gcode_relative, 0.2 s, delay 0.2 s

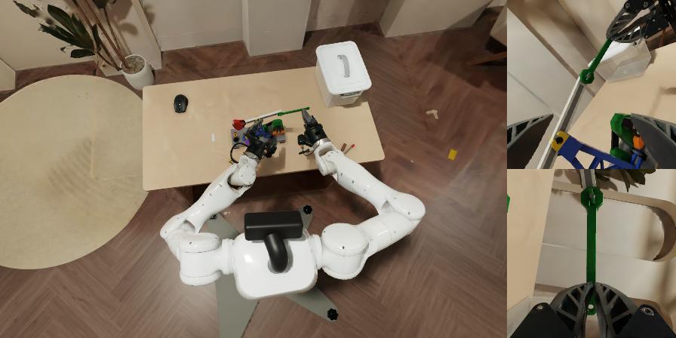R 577 -189 249, 95 32 -4, -1 14 99, 10. L 519 -34 213, 85 -49 -19, -49 -61 -62, 85. Camera -32 48 1280, 33 -1 -94, -5 -100 0

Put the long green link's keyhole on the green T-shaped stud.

T1 G91 G1 X-0.5 Y-0.4 Z-6.1 A3.4 B0.2 C0.1 S0.0
T2 G91 G1 X0.0 Y0.0 Z0.0 A0.0 B0.0 C0.0 S85.4
